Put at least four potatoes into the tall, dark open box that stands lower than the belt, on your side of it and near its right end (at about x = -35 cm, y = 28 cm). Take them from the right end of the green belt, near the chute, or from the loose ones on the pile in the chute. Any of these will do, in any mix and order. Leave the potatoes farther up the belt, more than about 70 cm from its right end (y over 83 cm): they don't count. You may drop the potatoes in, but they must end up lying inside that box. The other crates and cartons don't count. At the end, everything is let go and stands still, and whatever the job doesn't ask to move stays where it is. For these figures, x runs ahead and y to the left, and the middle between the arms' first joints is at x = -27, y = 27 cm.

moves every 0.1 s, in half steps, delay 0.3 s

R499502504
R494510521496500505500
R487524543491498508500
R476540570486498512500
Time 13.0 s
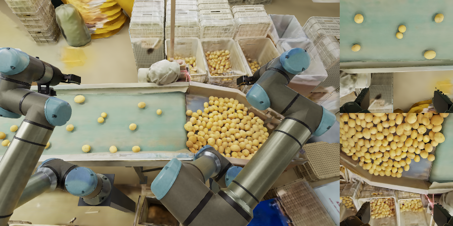C558 R589666387499588547400500499087 L389663385499586551400499500088

R460556591483498512500
R437576611480498512500
R410598622479498511500
R378620628475498509500
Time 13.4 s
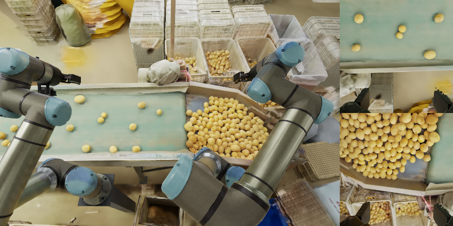C558 R586671396494591541400494498087 L389663385499586551400499500088

R346644623472500506500
R316664610470498502500
R290684588471498498500
R275694558475498493500
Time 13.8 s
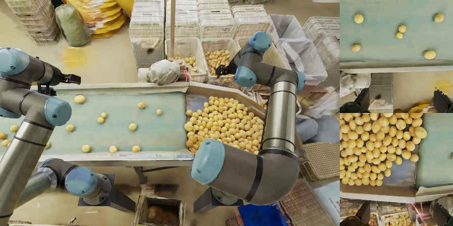C558 R568690418487595528401487498087 L389663385499586551400499500088

R268702528479498491500
R274698497481498488500
R290690471485498486500
R317670452488500486500
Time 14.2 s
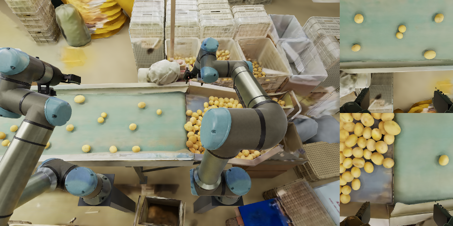C558 R529723433489599511401489500087 L389663385499586551400499500088

R352646446493498489500
R391610451495498491500
R435568467498498493500
R473530486
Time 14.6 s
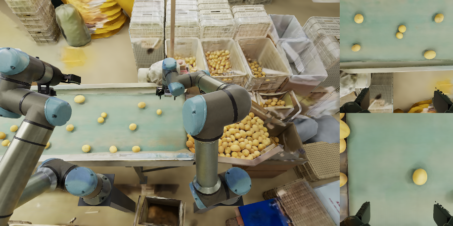C558 R493757427496600502400496499087 L389663385499586551400499500088

R494508498
hold
hold
hold
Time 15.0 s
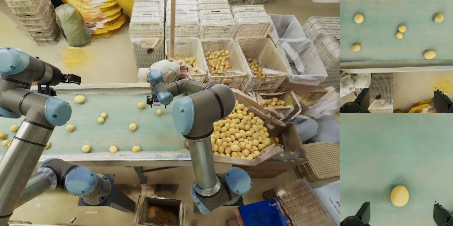C558 R481769421500600500400500498087 L389663385499586551400499500088

R500512503500500500475
R500524503500500500475
R502532501500500500477
R501532498500500500494
R501524498
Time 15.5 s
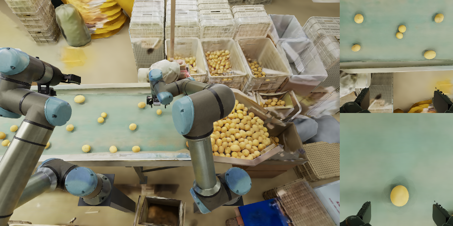C558 R481770422500600500400500498077 L389663385499586551400499500088

R501522498
R501520498
R501522498
R501520498
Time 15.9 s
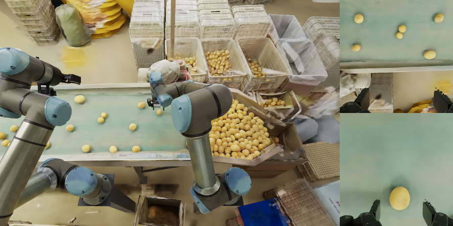C558 R481774422500600500400500498062 L389663385499586551400499500088

R502520497
R502518497
R501518498
R501516498
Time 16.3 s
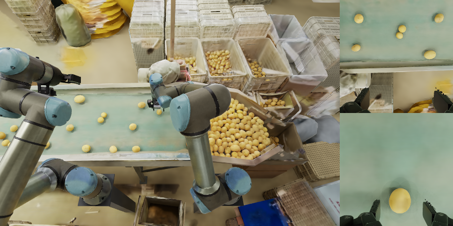C558 R481778422500600500400500498062 L389663385499586551400499500088

R501514498
R501512498
R501512498
R501510498
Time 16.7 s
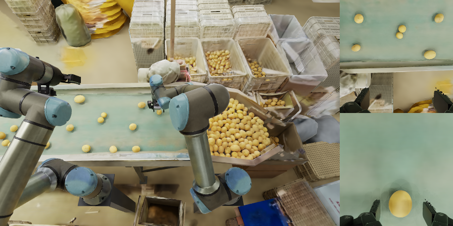C558 R481780422500600500400500498062 L389663385499586551400499500088

R502510497
R502508497
R501508498
R501508498
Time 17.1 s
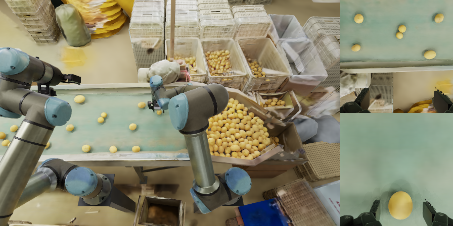C558 R481782422500600500400500498062 L389663385499586551400499500088

R501508498
R500506500
R501508498
R501508498
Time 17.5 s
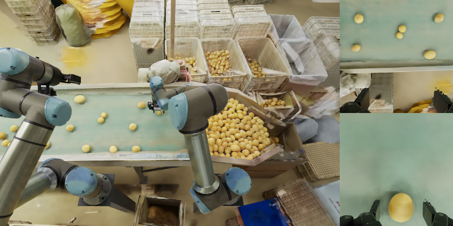C558 R481783422500600500400500498062 L389663385499586551400499500088

R501506498
R501508498
R501508498
R501508498
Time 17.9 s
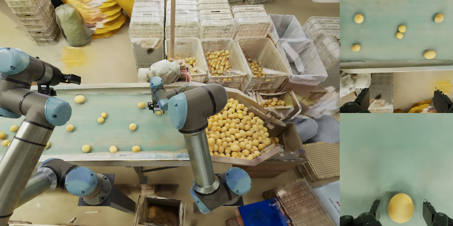C558 R481784422500600500400500498062 L389663385499586551400499500088

R501504498
R501504498
hold
hold
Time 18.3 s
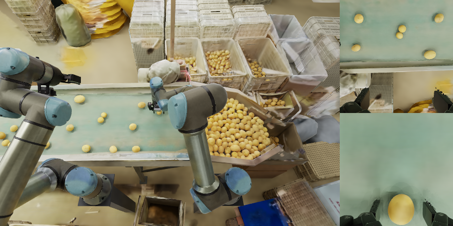C558 R481785422500600500400500498062 L389663385499586551400499500088

hold
hold
hold
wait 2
R500500500500500500460
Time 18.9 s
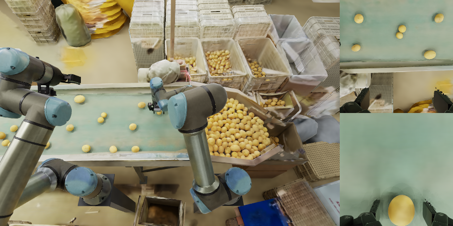C558 R481786422500600500400500498062 L389663385499586551400499500088

R500498500500500500460
R500498500500500500460
R500498500500500500460
R500486500500500500464
